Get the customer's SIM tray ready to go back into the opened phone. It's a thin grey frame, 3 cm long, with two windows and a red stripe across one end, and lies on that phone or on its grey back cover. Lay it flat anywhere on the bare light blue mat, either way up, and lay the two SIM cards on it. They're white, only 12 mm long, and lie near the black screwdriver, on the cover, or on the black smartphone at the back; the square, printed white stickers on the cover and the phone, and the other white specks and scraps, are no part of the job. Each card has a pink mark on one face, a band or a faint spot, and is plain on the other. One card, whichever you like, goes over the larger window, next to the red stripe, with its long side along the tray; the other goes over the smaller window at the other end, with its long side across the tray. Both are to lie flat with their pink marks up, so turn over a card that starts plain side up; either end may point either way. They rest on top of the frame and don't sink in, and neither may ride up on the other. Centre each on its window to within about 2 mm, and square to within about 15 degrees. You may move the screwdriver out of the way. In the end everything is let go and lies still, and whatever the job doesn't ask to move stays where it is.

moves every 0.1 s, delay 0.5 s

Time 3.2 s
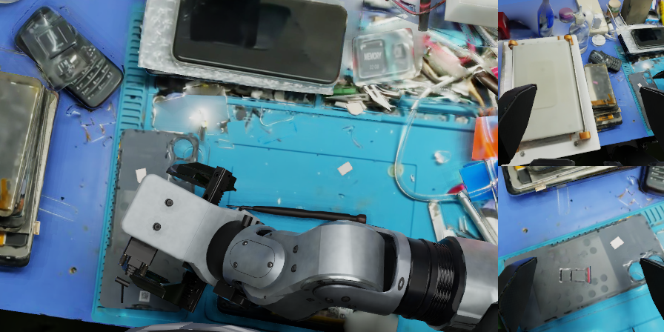C584 R480709258437573526543506590082e552672242 L428650255528558577594498467082e428638182

R496496499
R496496499
R496495499
R496495499
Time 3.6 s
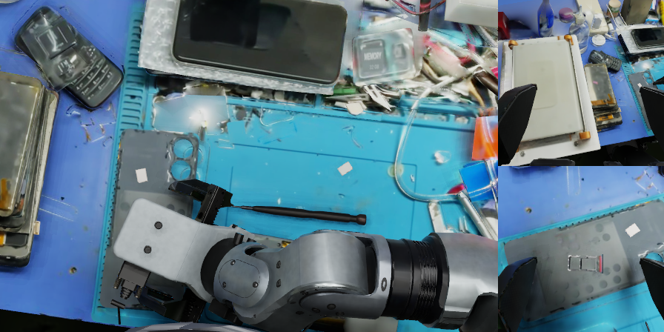C584 R481713254442577525540500592082e550671244 L428650255528558577594498467082e428638182

R496496500
R497497499
R498498500
hold
hold
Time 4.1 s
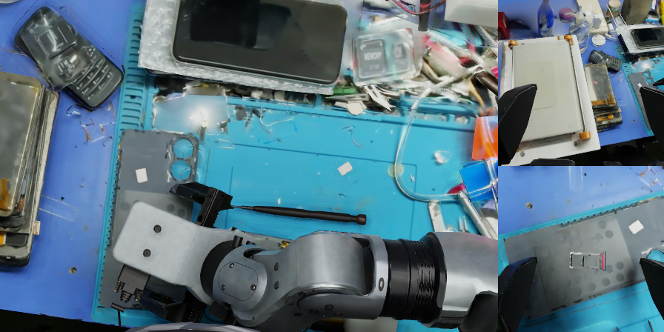C584 R481713254442578525540500592082e550671244 L428650255528558577594498467082e428638182

hold
R500501500500501500461
R501503500500502500461
R502504500500502500475
